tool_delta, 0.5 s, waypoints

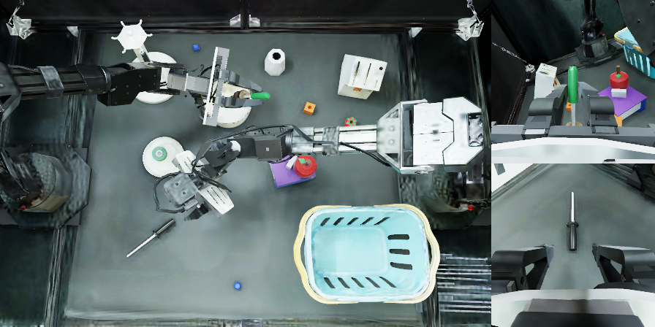R -137 762 62, -61 63 -48, -63 -1 78, 43. L 25 660 278, 98 19 -10, -16 30 -94, 12. Camera 850, 0 98 21, 100 0 0

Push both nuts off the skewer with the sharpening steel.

R494495505501500501501 L498499500500500499488
